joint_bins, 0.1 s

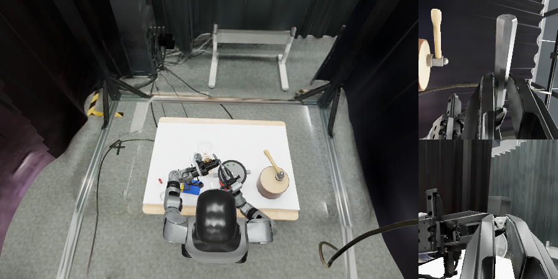R joints -17 -21 52 27 16 -62 -20, 292 -31 242, 74 46 49, 51 -86 4, 11. L joints -40 18 -3 48 -97 72 -27, 330 -7 234, 37 -90 22, 10 28 96, 11. Camera -124 22 1224, 50 1 -87, 2 -100 0

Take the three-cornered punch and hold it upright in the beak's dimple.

128 128 128 128 128 128 128 0 128 128 128 128 128 128 128 0
